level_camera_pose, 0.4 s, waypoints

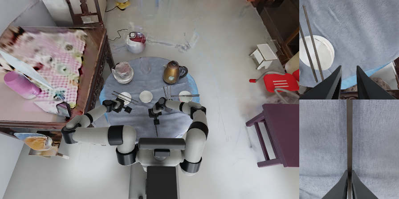R 46 1248 516, -1 100 0, -99 -1 -13, 6. L -222 1114 530, 6 98 20, -43 21 -88, 20. Camera 1279, 0 88 48, 100 0 0
R511812379499600500401499487006 L444778382506598520457521412020

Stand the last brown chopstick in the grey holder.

R522776390489590543402497482000
